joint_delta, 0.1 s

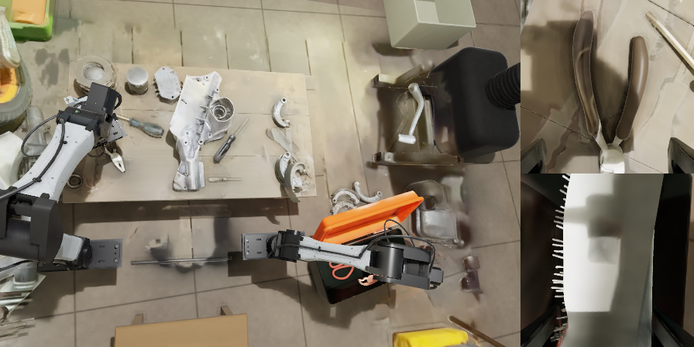R joints -104 131 78 -17 -9 -27, -85 -748 192, 7 -38 -92, -96 -26 4, 57. L joints -14 94 65 -50 -10 -42, 323 231 332, 21 13 -97, 48 -88 -1, 76. Camera 28 21 1278, 19 -25 -95, -4 -97 24

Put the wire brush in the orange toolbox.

R506597472607545490459 L495533428603503504501
